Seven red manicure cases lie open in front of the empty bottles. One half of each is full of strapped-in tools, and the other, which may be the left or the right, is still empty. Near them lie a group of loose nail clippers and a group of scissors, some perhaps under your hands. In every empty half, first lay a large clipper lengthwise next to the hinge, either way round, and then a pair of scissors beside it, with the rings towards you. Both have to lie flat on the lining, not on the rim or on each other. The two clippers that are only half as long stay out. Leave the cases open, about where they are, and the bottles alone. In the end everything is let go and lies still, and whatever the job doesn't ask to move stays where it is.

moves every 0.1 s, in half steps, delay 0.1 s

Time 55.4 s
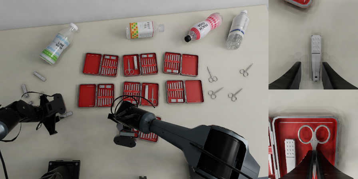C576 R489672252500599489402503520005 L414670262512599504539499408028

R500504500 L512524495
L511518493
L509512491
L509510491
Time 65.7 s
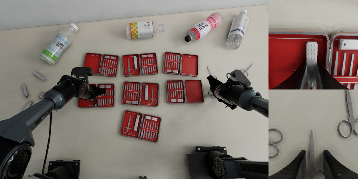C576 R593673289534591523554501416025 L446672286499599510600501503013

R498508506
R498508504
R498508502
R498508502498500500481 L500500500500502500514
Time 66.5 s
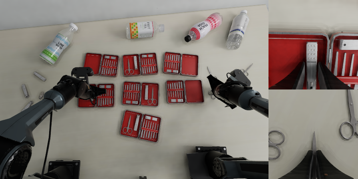C576 R594673290534591524554502416005 L446672286499599511600501503018

R496504500
R496504500
R498490500 L500484500
R498474500 L500466500
R474456500498494504495 L488458497500502500500
R452440503500488506495 L478452496500506500500
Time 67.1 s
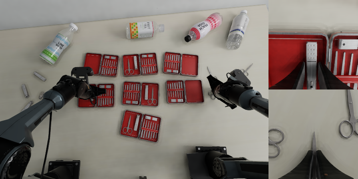C576 R593672289533592522554501416005 L445670285499599511600501502018

R440438504500484506500 L474456496502508500500
R429446505500482506496 L466462494500508498510
R422456502500482506496 L463470489500508498510
R422460502499484508496 L461476485498506498505
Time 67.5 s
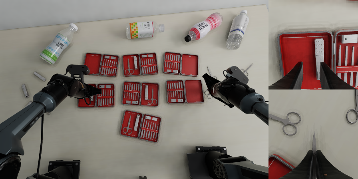C576 R582664289528593524562502421005 L441664285500599513600501495028

R418464502501484508496 L459480483498506498500
R414466502501484508496 L457482483498506498500
R416470500502484506496 L459482483498506498500
R414472500502484506496 L459484483498508498500
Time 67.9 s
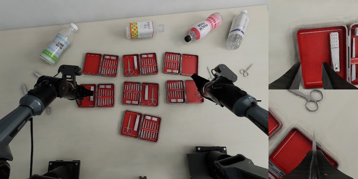C576 R570661288522594525568504427005 L435662284501599513600501491028

R412472502504486506496 L459484481498508498500
R414474502503486508496 L461486481498506498500
R414476502503488508496 L459488483500506498500
R412480498501486508496 L459488483500506498500
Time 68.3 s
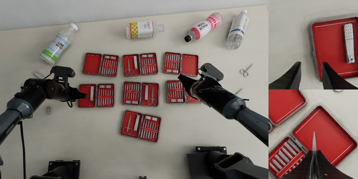C576 R555658288516595528575507435005 L427661282501599512599500485028

R414482498502486506496 L461488483500506498500
R412484498502486506496 L461488483498506496500
R410486498502486506496 L459490483498508496500
R414486498502488506496 L461490483498508496500
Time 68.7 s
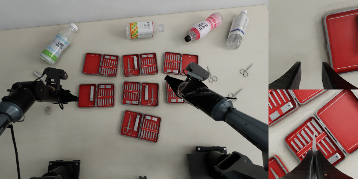C576 R540657288510595530581510442005 L420660280503599513598500480028

R414488496502488506496 L461490481500508498500
R412488496502486506496 L461490481500506498500
R414488496502486506496 L463492483500506498500
R412488498502486506496 L463492483500506496500
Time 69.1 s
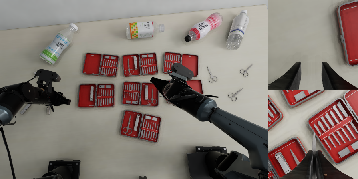C576 R527656288505595532585513449005 L413660278503599513597500475028

R410488498502486506496 L461492483500506496500
R412488496502486506496 L463492483500506496500
R410488496504486506496 L463494483500506496500
R410490494504486506496 L463494483500508496500
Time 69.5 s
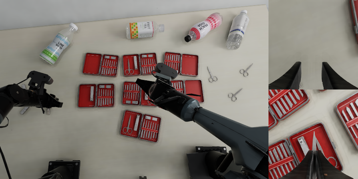C576 R513656288500594533589516456005 L406660276505599514596500471028

R412490496504486506496 L465494483500508496500
R412490496504486506496 L463496483498508496500
R410490496504486506496 L463496483500506496500
R414490494504486506496 L463496485500506496500
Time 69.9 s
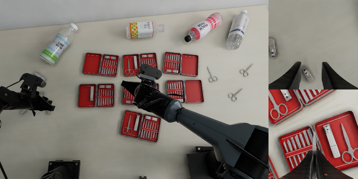C576 R498656287494594534591519464005 L400660274506599514594499466028

R412490494504486506496 L463496489500506496500
R410490494504484504496 L463498489500508496500
R412490494504484504496 L463498491500508496500
R410490494506482504496 L461498491500508496500
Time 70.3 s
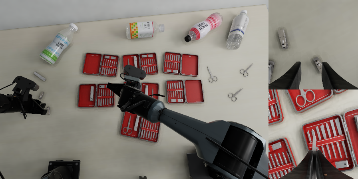C576 R484657287489593536593522471005 L393660271507599514592499461028

R410490494506482506496 L461498491500506496500
R412490494506484506496 L463498491500506496500
R412490494506484504496 L460500493502506496500
R410492492506482504496 L460500493502508496500
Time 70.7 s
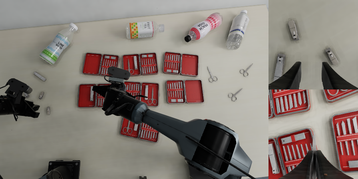C576 R470658287484591537595525480005 L386661270508599514590499457028

R414492492506482504496 L462500493502506496500
R412492492506482506496 L463500491500508496500
R408492491508482507496 L461502491500508494500
R412492492508484507496 L463502491502508494500
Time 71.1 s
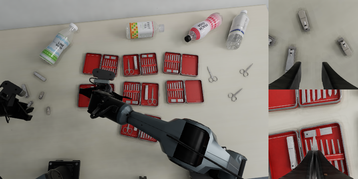C576 R458660286480590538596527488005 L381662268508599514588499453028

R417494490508484505496 L465502491502506496500
R426496491506484504496 L468502494502506496500
R436494493506486504496 L472500496502504496500
R446492494506488504496 L478500496502504496500
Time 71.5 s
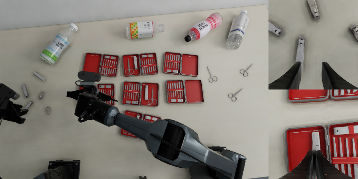C576 R446662286475588539596529496005 L374663266509598514586499449028

R456488493504490502496 L484498497
R471490492504492502496 L484500497500502494500
R483492491502494502496 L482502499500502494500
R489494491 L482502499
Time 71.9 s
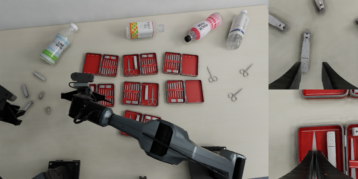C576 R440664285473588540596529501005 L371664265510598514584499446028

R488494493 L484500499502502496500
R486494493 L486500499
R486494493 L486500499502502496500
R486492493 L488500499
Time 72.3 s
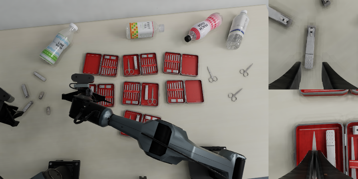C576 R440666285473588539596528501005 L368665265511598514583499444028

R486488493 L492496499
R488486495 L498494502
R490484495 L500494504
R490484495 L500494504
